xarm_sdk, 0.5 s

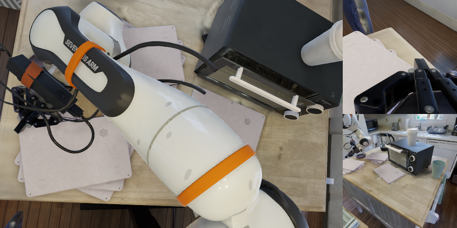R 476 389 53, -68 59 -44, 65 76 0, 2. Camera 454 202 735, 7 -26 -96, -3 -97 26
arm.set_servo_cartesian([476.3, 389.1, 53.0, 179.5, -64.0, 139.6])
arm.set_gripper_position(19)

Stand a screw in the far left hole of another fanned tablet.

arm.set_servo_cartesian([474.5, 388.5, 48.5, 180.0, -63.9, 139.3])
arm.set_gripper_position(1)
